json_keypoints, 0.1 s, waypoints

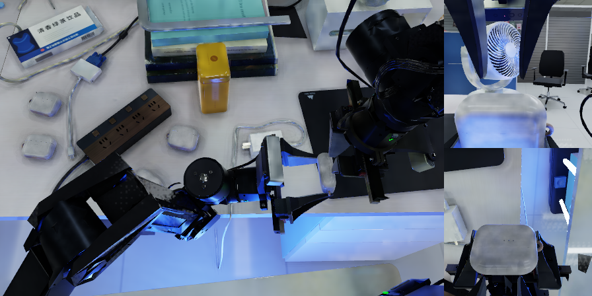R 219 -203 198, 0 16 -99, -100 9 1, 24. L 219 -201 137, -8 -97 25, -100 9 2, 59. Camera 21 -2 688, 43 -7 -90, -11 -99 3
{"right": {"points": [218.7, -222.4, 316.8, 240.7, -204.7, 198.1, 197.2, -200.6, 198.7]}, "left": {"points": [228.8, -84.6, 107.4, 179.2, -196.8, 137.9, 258.1, -204.2, 136.0]}}

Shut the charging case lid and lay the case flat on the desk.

{"right": {"points": [225.3, -254.4, 327.4, 246.4, -237.6, 208.5, 204.1, -233.8, 209.1]}, "left": {"points": [240.7, -84.9, 122.8, 218.1, -202.2, 145.1, 257.0, -204.0, 141.0]}}
